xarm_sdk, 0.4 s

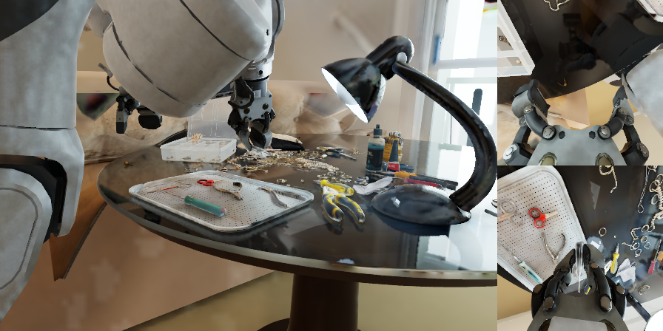R 341 -159 89, 24 25 -94, 96 -22 18, 14. L 218 134 94, 0 -7 -100, -80 -60 4, 120. Camera -97 -686 198, 62 76 -21, 78 -63 1
right.set_servo_cartesian([340.9, -158.6, 89.0, 168.9, -17.2, 80.4])
right.set_gripper_position(99)
left.set_servo_cartesian([218.3, 134.2, 94.2, 177.7, -3.1, -52.7])
left.set_gripper_position(847)

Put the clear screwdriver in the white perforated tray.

right.set_servo_cartesian([277.0, -166.6, 73.3, 174.6, -17.3, 84.3])
right.set_gripper_position(0)
left.set_servo_cartesian([218.3, 134.4, 94.2, 177.7, -3.1, -52.7])
left.set_gripper_position(850)
